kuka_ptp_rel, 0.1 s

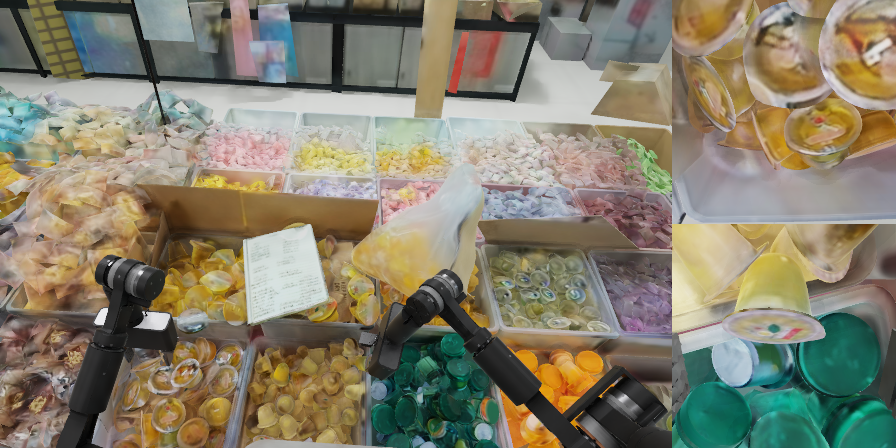R joints -47 86 44 -80 32 90 -31, 540 -66 75, 21 20 -96, 96 -25 16, 64. L joints -111 -90 104 -109 -6 130 -15, 483 430 114, 0 1 -100, -3 -100 -1, 80. Camera -20 24 1006, 73 2 -68, 5 -100 3

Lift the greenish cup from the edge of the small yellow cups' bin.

R: PTP_REL {A1 0.12, A2 0.10, A3 -0.03, A4 0.28, A5 0.04, A6 -0.09, A7 -0.05}
R: GRIP(63.0)
